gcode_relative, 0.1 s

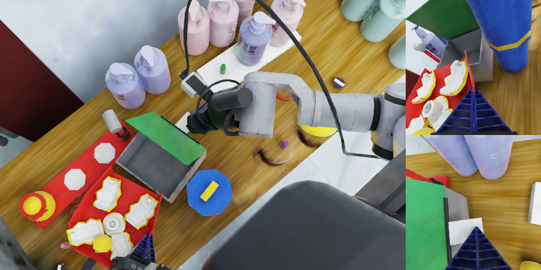R 383 -158 111, 48 27 -84, 9 -96 -26, 0. L 234 108 158, 50 -74 -45, -84 -30 -45, 3. Camera 173 -1 1135, 15 -14 -98, -68 -73 0

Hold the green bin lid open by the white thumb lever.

T2 G91 G1 X1.3 Y-8.7 Z1.0 A0.6 B0.2 C-0.2 S0.0
